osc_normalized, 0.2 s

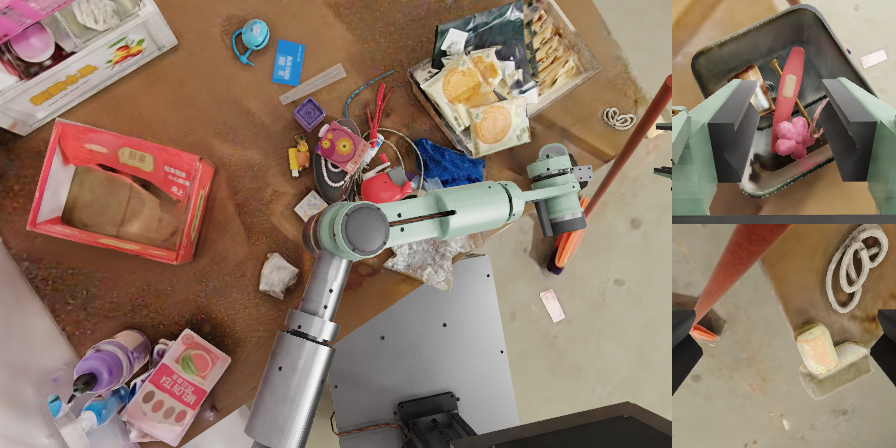R 396 -453 79, 27 -1 -96, 96 -2 27, 75. L 368 -254 52, -5 -55 -83, -100 8 0, 32. Camera 352 299 960, 1 -10 -100, -17 -98 9

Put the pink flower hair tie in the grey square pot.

[0.000, 0.000, 0.000, 0.000, 0.000, 0.000, -1.00, 0.000, 0.000, 0.000, 0.000, 0.000, 0.000, 0.12]
